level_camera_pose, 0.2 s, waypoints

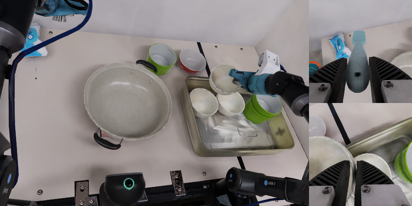R 489 589 533, 8 78 62, 97 8 -23, 9. L -104 415 480, 1 72 69, 100 0 -2, 30. Camera 734, 25 80 54, 95 -30 0
R622647383508578562597508477009 L474604370501572569600500498030

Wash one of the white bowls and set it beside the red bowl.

R613646386502578563600501496000 L474604370501572569600500498000
